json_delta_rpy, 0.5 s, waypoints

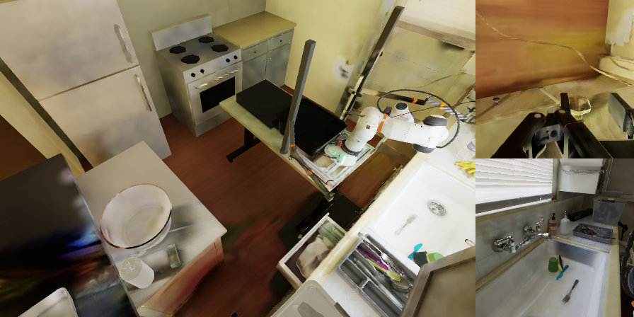R 21 651 49, 0 49 -87, -3 87 49, 46. Camera 283 -1214 1348, -49 39 -78, 63 78 0

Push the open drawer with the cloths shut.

{"arm": {"position": {"x": 27.6, "y": -14.3, "z": 87.2}, "rotation": {"roll": 16.0, "pitch": 9.5, "yaw": 16.8}, "grip": 0.52}}
